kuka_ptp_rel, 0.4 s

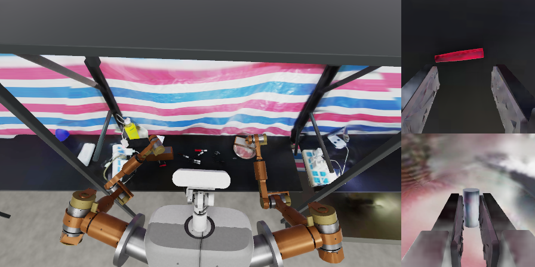R joints 160 -91 -79 -72 -12 89 21, 627 -268 18, 40 -10 -91, -24 -97 0, 7. L joints 23 81 -60 -94 -31 117 -62, 456 265 58, 3 -1 -100, 13 -99 1, 30. Camera -132 -15 1280, 55 4 -83, 6 -100 0

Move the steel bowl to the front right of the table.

R: PTP_REL {A1 0.56, A2 0.05, A3 0.02, A4 -1.12, A5 -0.06, A6 1.91, A7 -0.32}
R: GRIP(22.4)
L: GRIP(28.6)
